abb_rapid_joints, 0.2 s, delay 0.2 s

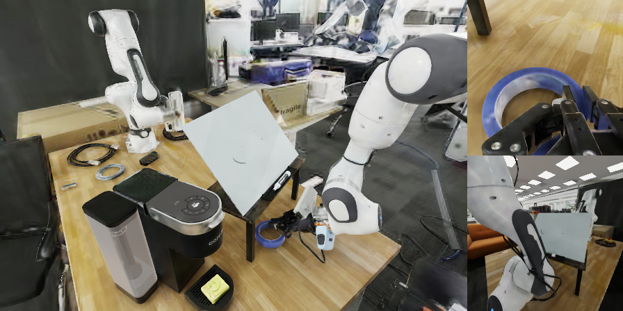R joints -31 53 4 -118 138 128 3, 592 -164 30, 86 17 -47, 20 -98 0, 18. Camera 244 414 698, 59 -64 -50, -75 -66 -3
MoveAbsJ [-30.6,53.2,4.1,-117.7,138.1,128.4,3.2], vmax, fine, tool0;
g_MoveTo 17.5;

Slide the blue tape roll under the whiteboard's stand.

MoveAbsJ [-30.8,53.8,4.4,-116.5,137.8,128.4,4.7], vmax, fine, tool0;
g_MoveTo 0.2;
